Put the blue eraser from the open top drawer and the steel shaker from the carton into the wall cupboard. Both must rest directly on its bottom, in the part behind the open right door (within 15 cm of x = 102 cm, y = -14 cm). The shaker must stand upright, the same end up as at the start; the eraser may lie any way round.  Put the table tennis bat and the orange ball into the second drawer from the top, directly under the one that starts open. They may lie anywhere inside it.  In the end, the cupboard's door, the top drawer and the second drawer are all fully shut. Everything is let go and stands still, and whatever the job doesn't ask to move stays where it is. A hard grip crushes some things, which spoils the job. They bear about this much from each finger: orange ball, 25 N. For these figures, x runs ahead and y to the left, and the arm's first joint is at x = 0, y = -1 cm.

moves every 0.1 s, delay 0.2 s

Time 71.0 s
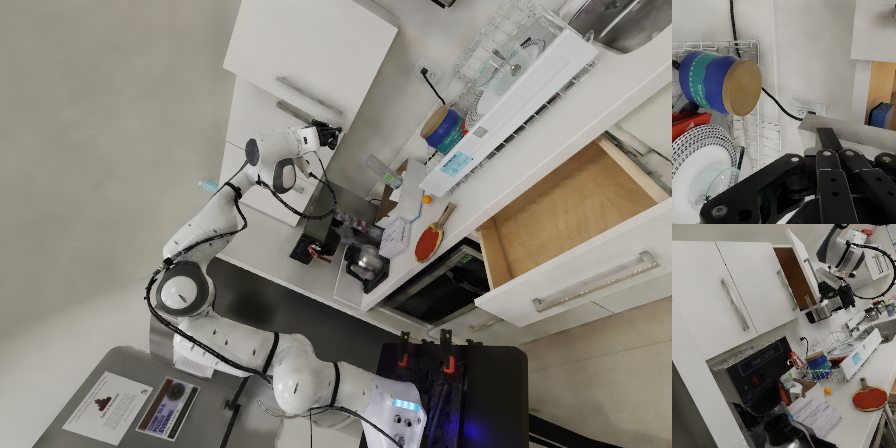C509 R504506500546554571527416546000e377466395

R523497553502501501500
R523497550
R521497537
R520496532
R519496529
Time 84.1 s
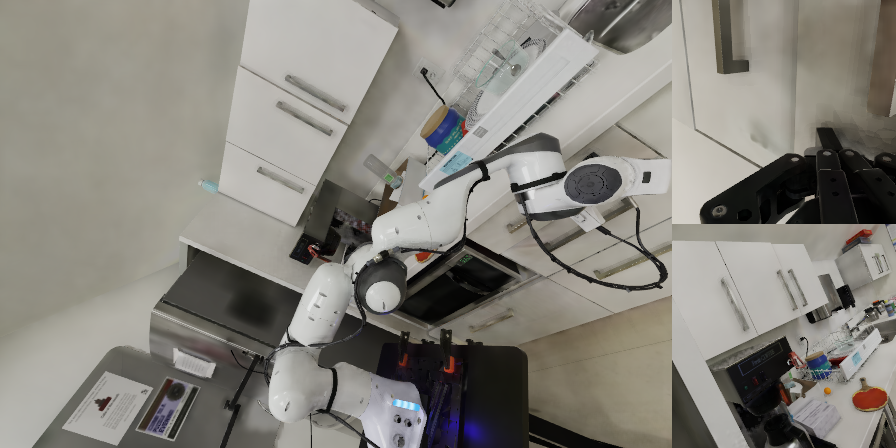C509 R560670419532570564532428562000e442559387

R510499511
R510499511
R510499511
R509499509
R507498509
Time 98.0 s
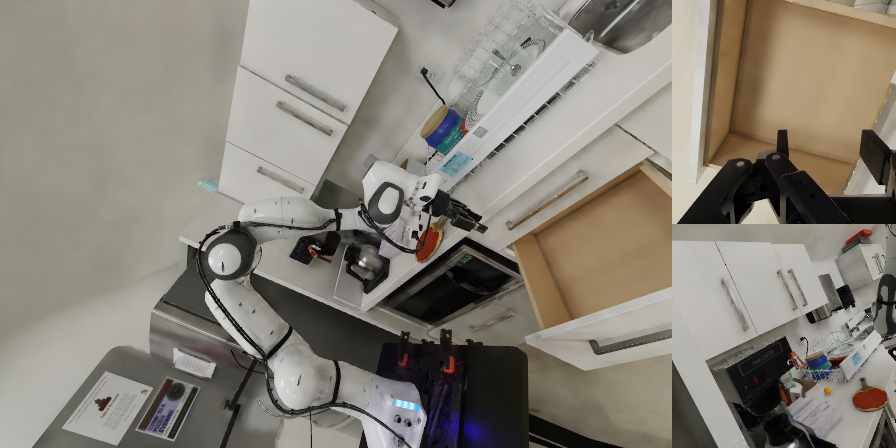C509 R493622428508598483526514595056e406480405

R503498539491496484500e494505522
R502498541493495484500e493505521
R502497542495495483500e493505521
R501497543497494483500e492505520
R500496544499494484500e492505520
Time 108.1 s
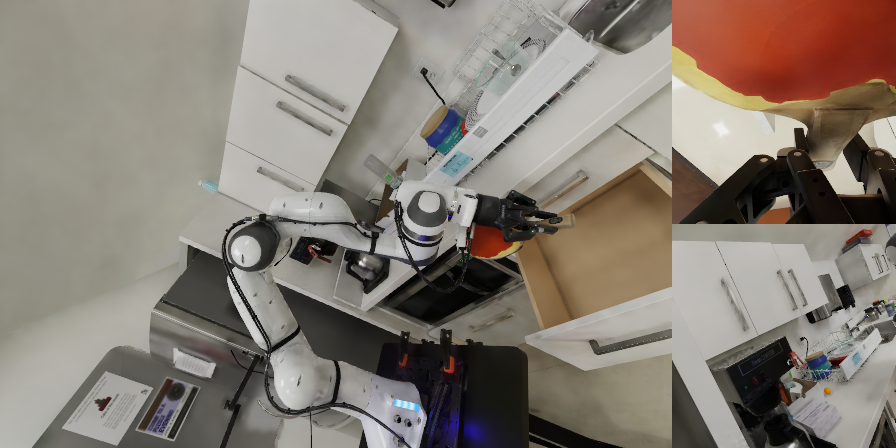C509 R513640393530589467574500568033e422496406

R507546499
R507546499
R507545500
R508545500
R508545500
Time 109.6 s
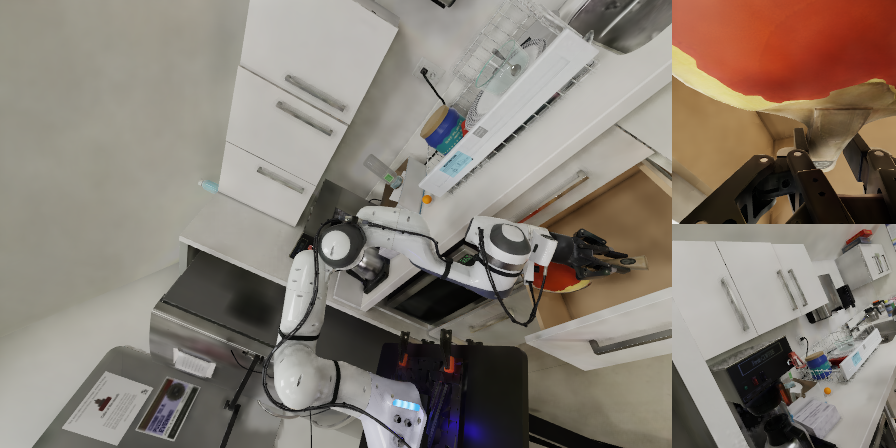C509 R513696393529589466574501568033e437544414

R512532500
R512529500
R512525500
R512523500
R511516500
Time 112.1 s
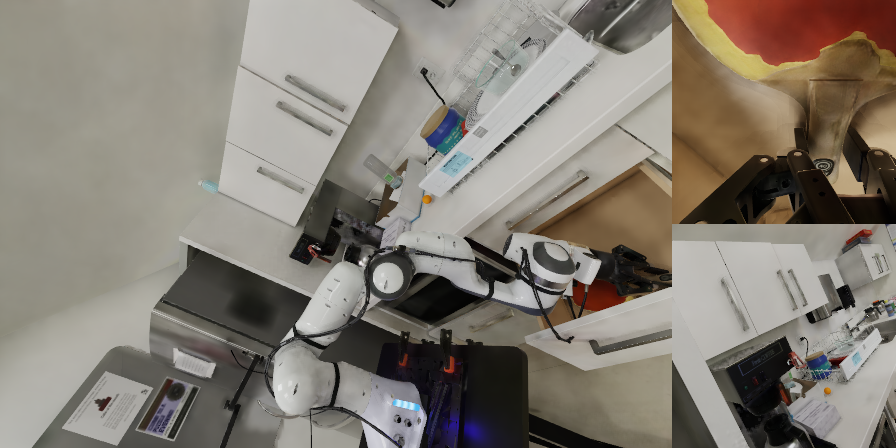C509 R517723392531589466575499566033e435573404

R499498502
R499498501
R499498501
R499498501
R499498500
R499498500
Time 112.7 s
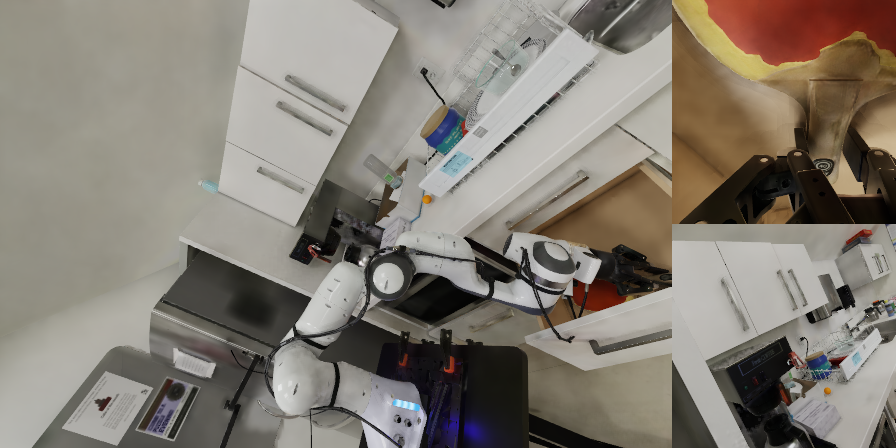C509 R517723392531589466574500567033e435573404

R499498500
R499498500
R499498500
R499498500
R499498500
R499498499
R498499499
R498499499
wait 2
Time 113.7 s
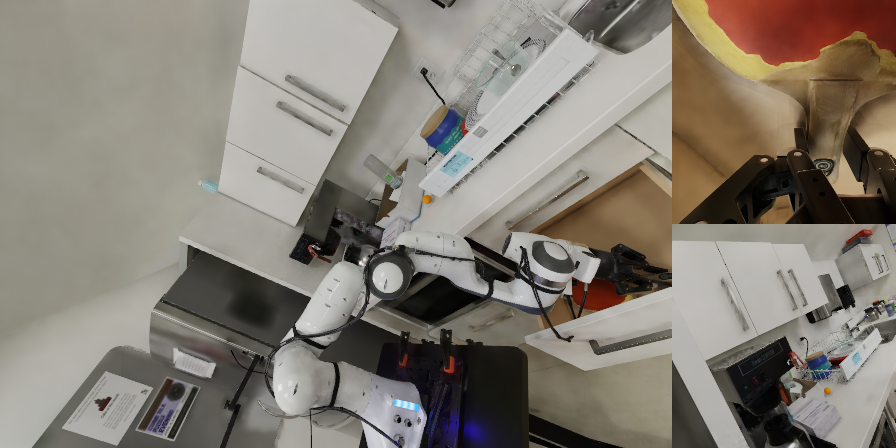C509 R517722393531589466574500567033e436572405

hold
hold
hold
hold
R501499500500500500521
R501497499500500500521
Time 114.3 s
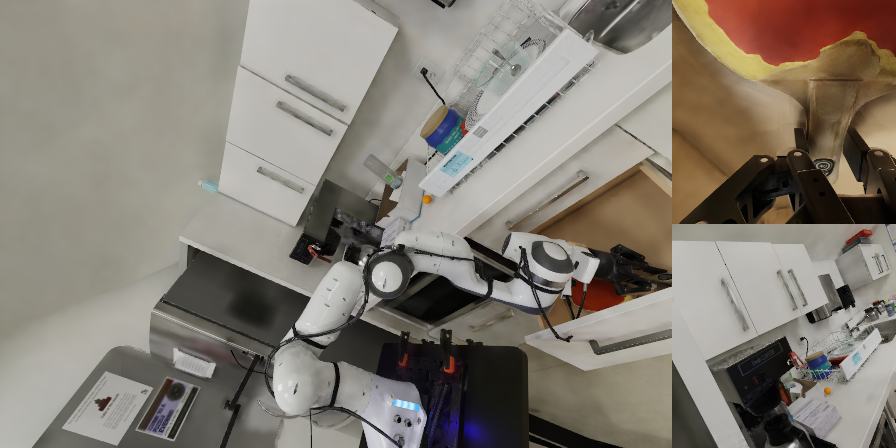C509 R517722393530589466574500567033e436572405

R501497499500500500521
R500497499500500500515
R499486499500500500507
R498475500
R498455501
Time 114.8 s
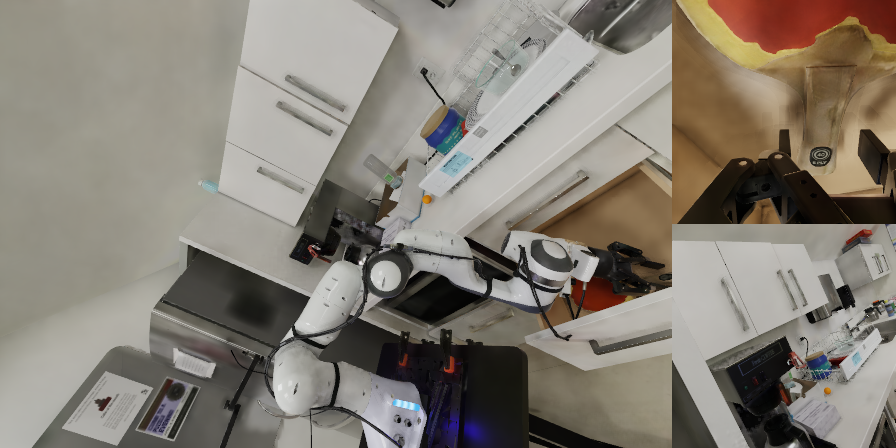C509 R517721392530589466574500567054e436568406

R497438502e509433513
R495425501501500501506e507420512
R493418500501501501506
R489416501502502501509
R486416502
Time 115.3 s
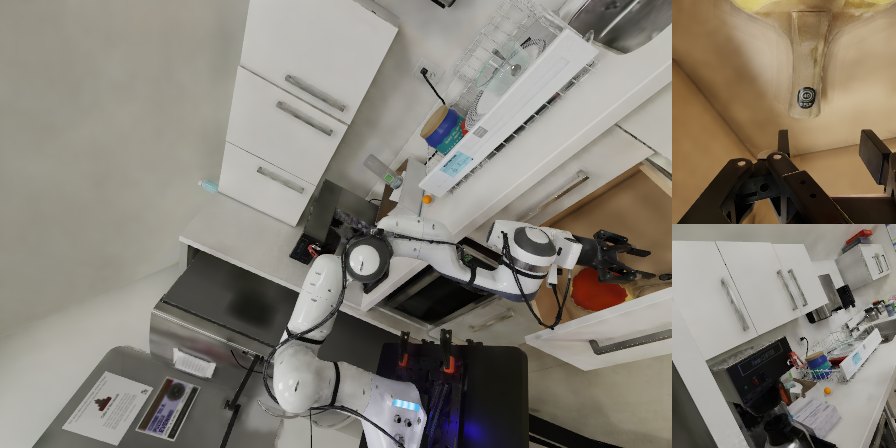C509 R520701393532588465574500568060e438551409

R481418505503500502507
R479419508503500503500
R475421512504499504505
R472422515505499505500
R468424520506500505500
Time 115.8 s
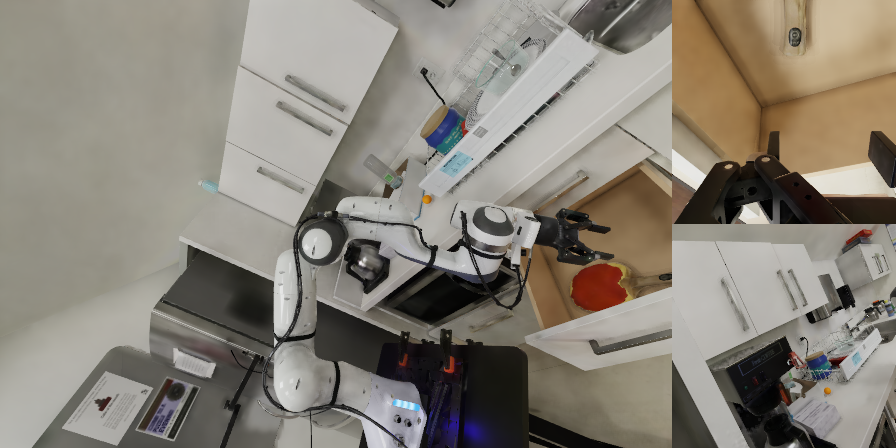C509 R518671395531589467575499567068e434523409

R466426522506500506500
R464428525507501506500
R462430526508501507500
R462431527509501506500
R463432527509500506500
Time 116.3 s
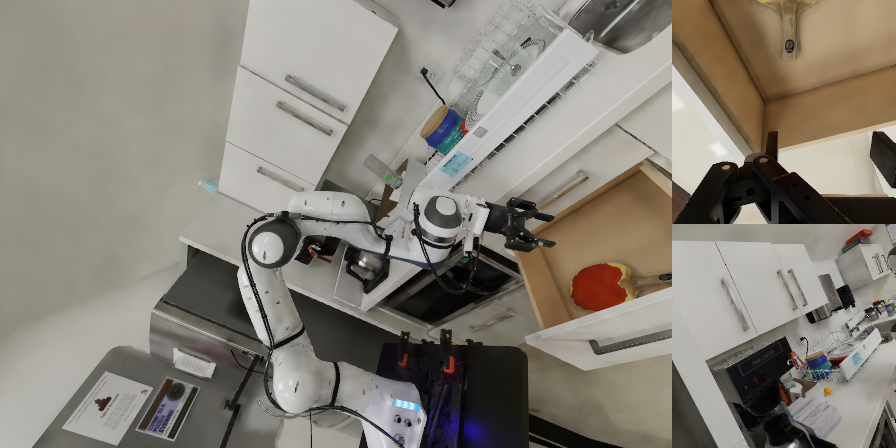C509 R508646406526593474574498567070e423497403

R464434529509500506500
R465436531509501506500
R469443534508501505500
R473450536507501504500
R479461535507501504500
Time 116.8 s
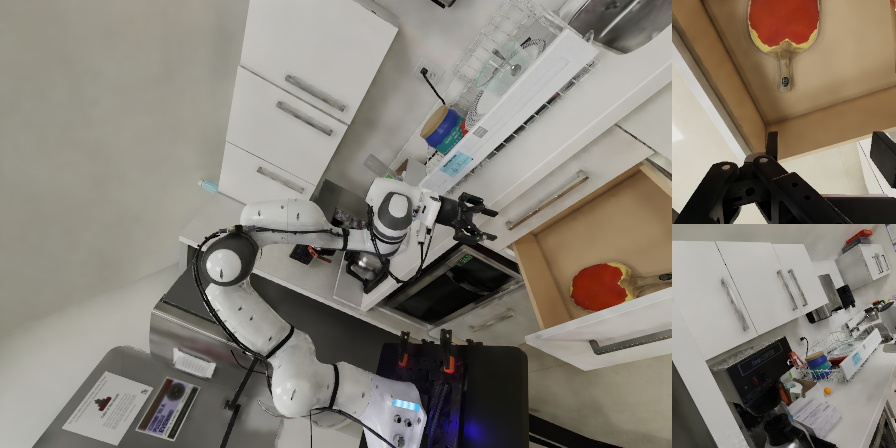C509 R494623421519597485575496567070e408480396

R485469535506501503500
R490476535506501503500
R493481537506501503500
R495485540506501503500
R497487542505502502500
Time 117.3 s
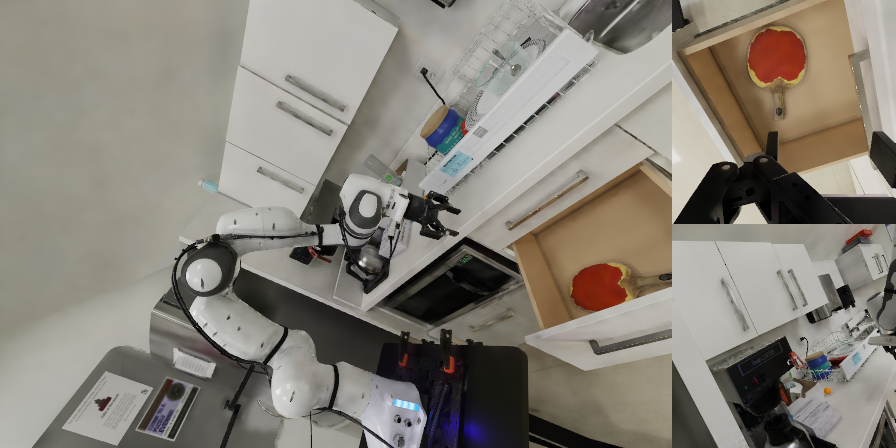C509 R484611436515599492574495567070e397473395

R500489545505502502500
R502490548505502502500
R503491551506503502500
R504493552506504502500
R504495553506504503500
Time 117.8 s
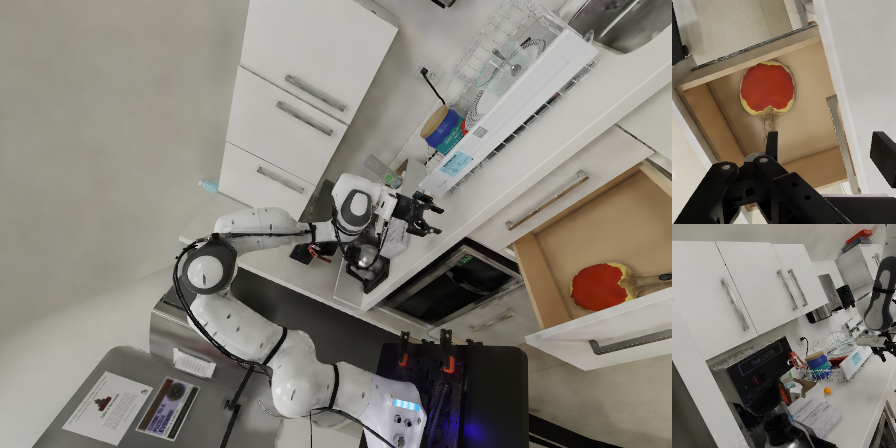C509 R479607451512599497573493568070e395472398

R505497554505505503500
R506499556506505503500
R506499557506505504500
R506500557506505504500
R507500557506505504500
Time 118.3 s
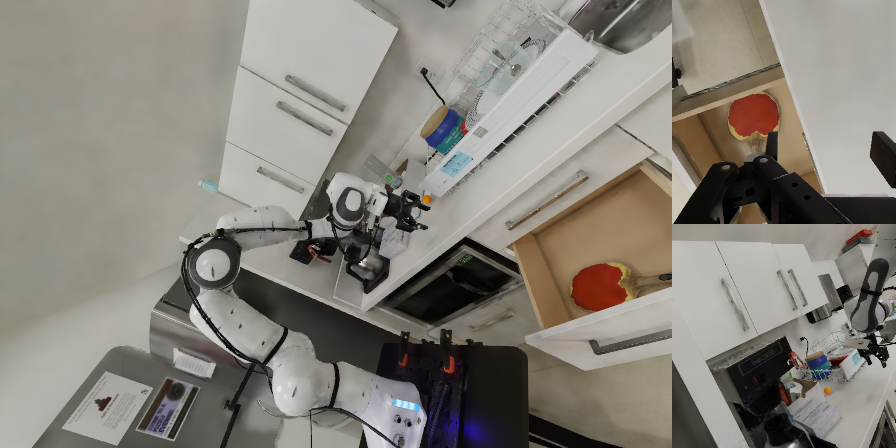C509 R474605468510600502573492568070e396474401

R509501558506505503500
R510501559506505504500
R512503560505505504500
R514504560505505504500
R517506561505505503500
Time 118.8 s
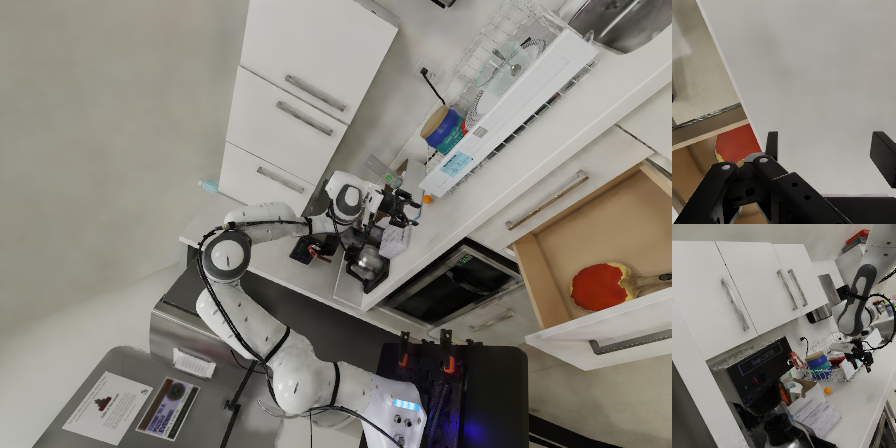C509 R471604485507600506573491567070e400477406

R519508561505505503500
R521510560505505503500
R524511560504505503500
R527513559504505503500
R530514558503505502500
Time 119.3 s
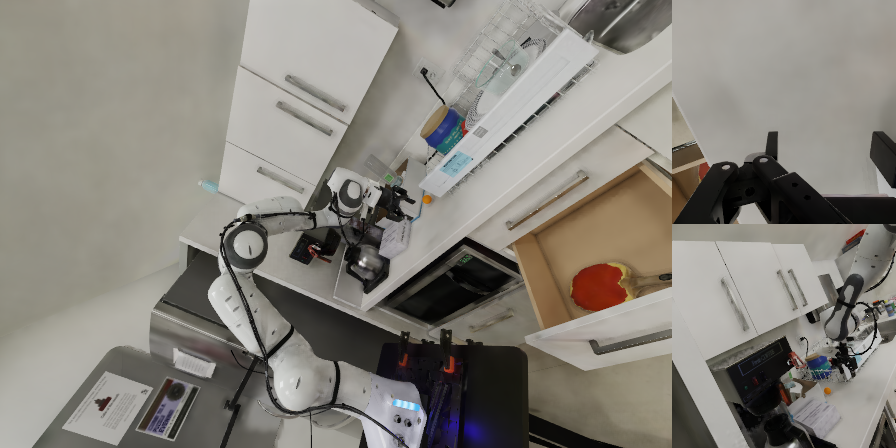C509 R472605503504599510573490567070e406484414

R532516557503505502500
R534517555502505501500
R532515542502505500500
R532514537501505500500
R531513532501505500500
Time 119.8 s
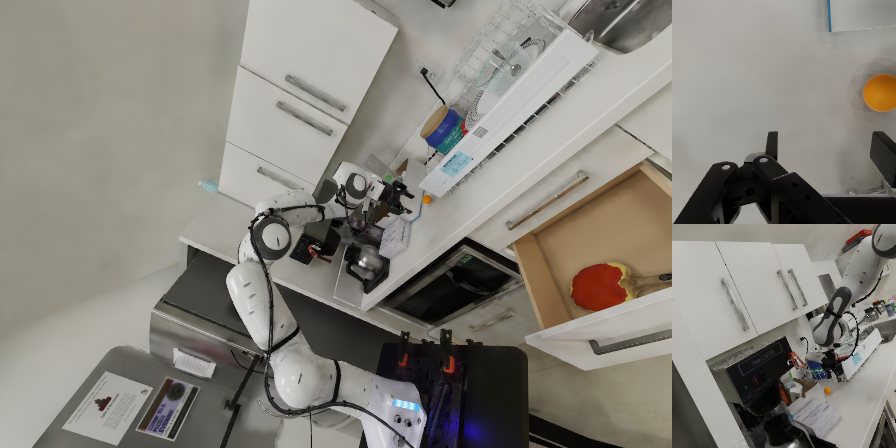C509 R475608521501599513574490567070e412494422

R530511530501505499500
R529510528501505499500
R527510524501505499500
R526510521501505499500
R525509517500505499500
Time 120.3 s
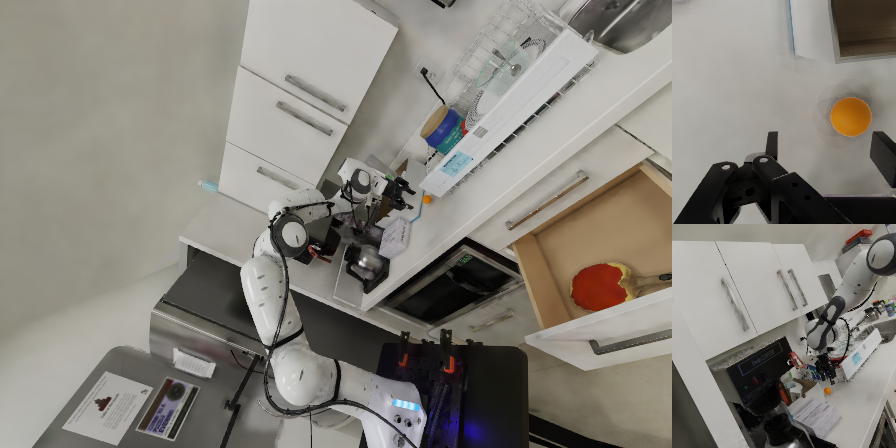C509 R478611530500599514574490567070e415502428

R524508515500505498500
R524508514500505498500
R523508514500505498500
R523507512500505499500
R522507509500505499500
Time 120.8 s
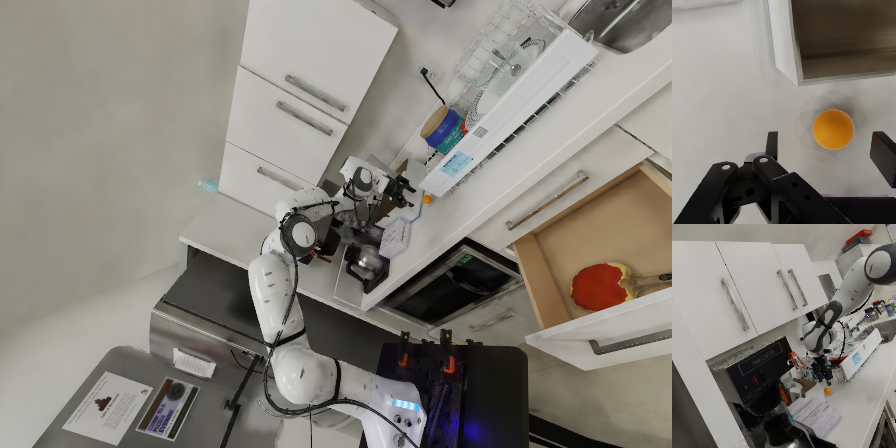C509 R480612534500599514574490567070e416507431

R521506506501505498500
R520506504501505498500
R519505503500505498500
R518503504501504498500
R515500505501503499500
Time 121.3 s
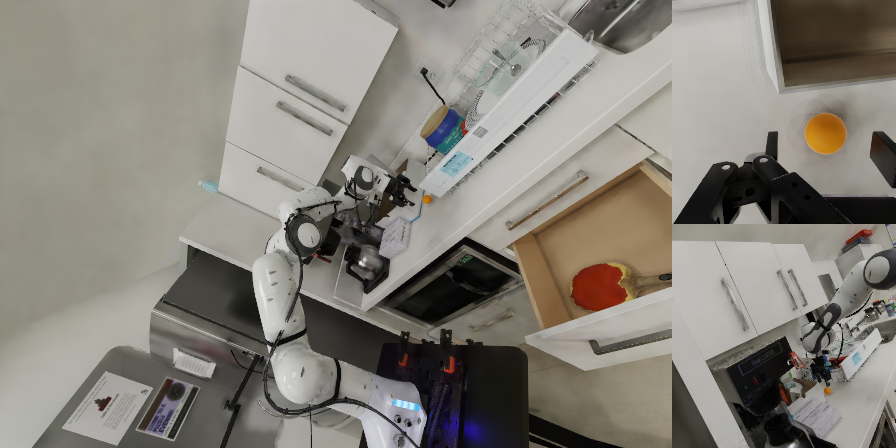C509 R481614535500599514575491566070e417511432

R510496505
R506494504
R502494502
R499496500
R498499499
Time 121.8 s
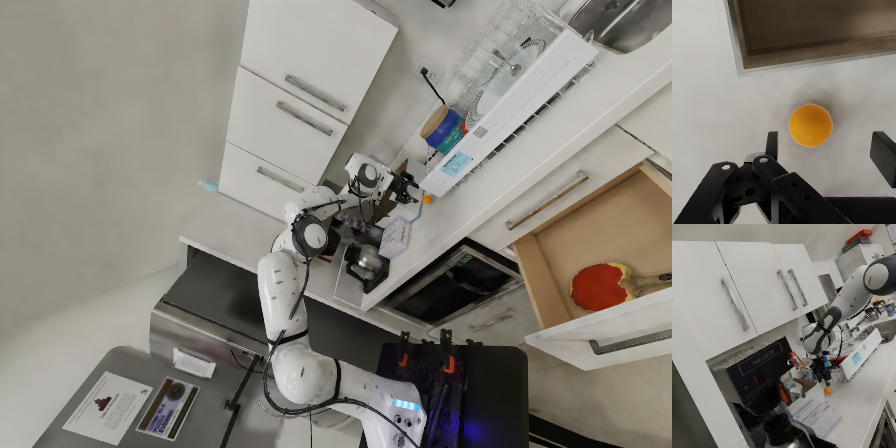C509 R486614536502599515577489563070e418514433

R497500498
R498500498
R498500498
R498500498
R498500498
R498500498
R498500498
R499500498
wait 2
R500498499
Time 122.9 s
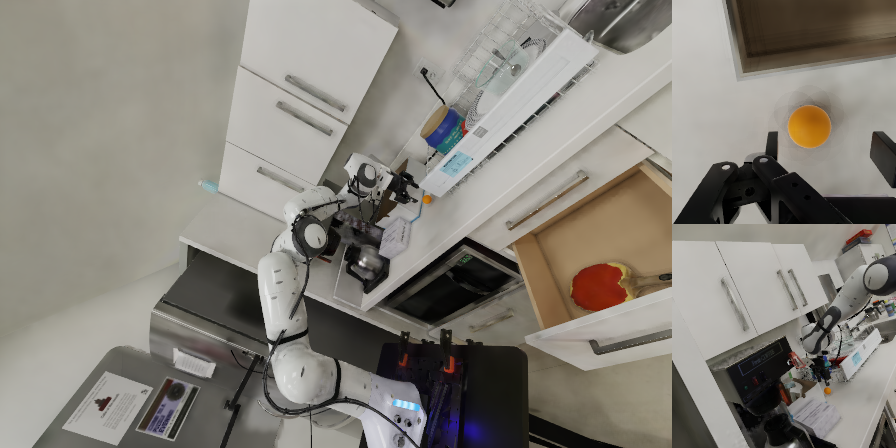C509 R485614536501599514576490564070e418514433

R500498499
R500498499
hold
hold
hold
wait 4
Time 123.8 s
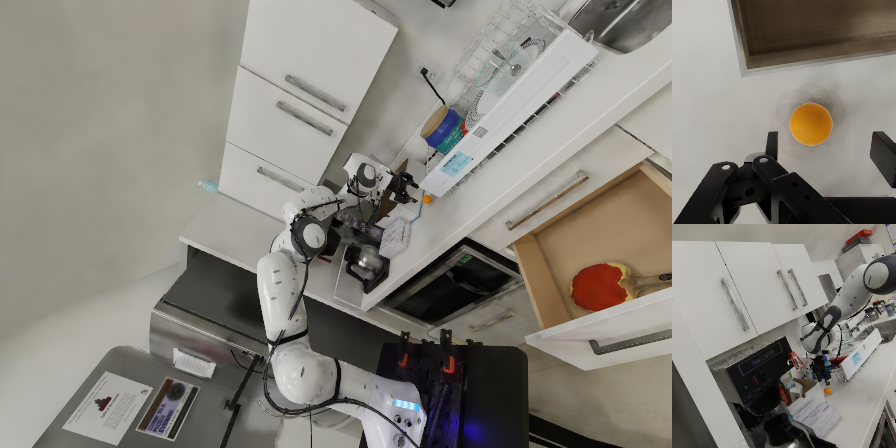C509 R485614536501599514577490564070e418514433

R502510501
R503519501
R504529501
R505536503
R505538504
R506536505
R507526506
R507516506
